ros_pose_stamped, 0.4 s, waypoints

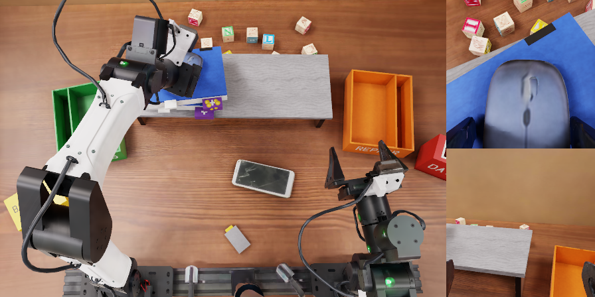R 244 -227 203, 99 13 -1, 13 -99 -1, 95. L 446 123 168, 52 -28 -81, -46 -89 1, 71. Camera 24 27 902, 31 1 -95, -2 -100 -2
right_pose: {position: {x: 0.2437, y: -0.2269, z: 0.2026}, orientation: {x: -0.708, y: -0.043, z: -0.704, w: 0.047}}
right_gripper: {position: 0.0946}
left_pose: {position: {x: 0.4459, y: 0.1229, z: 0.1681}, orientation: {x: 0.925, y: -0.222, z: 0.298, w: 0.077}}
left_gripper: {position: 0.0708}

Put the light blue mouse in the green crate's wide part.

right_pose: {position: {x: 0.2437, y: -0.2269, z: 0.2027}, orientation: {x: -0.708, y: -0.043, z: -0.704, w: 0.047}}
left_pose: {position: {x: 0.4428, y: 0.1214, z: 0.1639}, orientation: {x: 0.926, y: -0.226, z: 0.292, w: 0.086}}
left_gripper: {position: 0.0531}
